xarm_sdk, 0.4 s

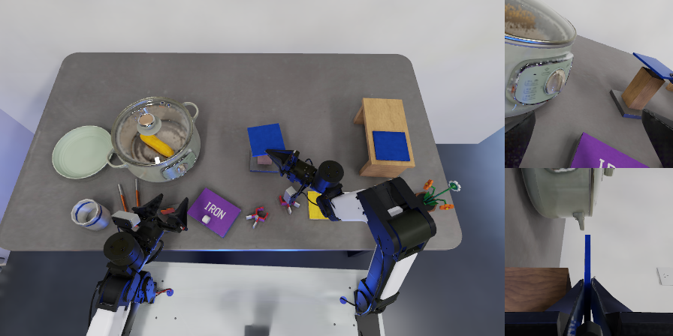R 375 -26 132, 53 85 -1, 1 1 100, 5. L 224 229 131, 92 -34 -21, -23 -87 43, 88. Camera -2 10 855, 41 1 -91, 4 -100 0
right.set_servo_cartesian([374.8, -26.2, 131.5, 90.6, -0.3, 148.3])
right.set_gripper_position(46)
left.set_servo_cartesian([224.1, 229.0, 130.7, 116.2, -61.6, 46.0])
left.set_gripper_position(850)

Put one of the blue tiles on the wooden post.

right.set_servo_cartesian([374.8, -25.9, 118.3, 90.5, 0.1, 148.4])
right.set_gripper_position(0)
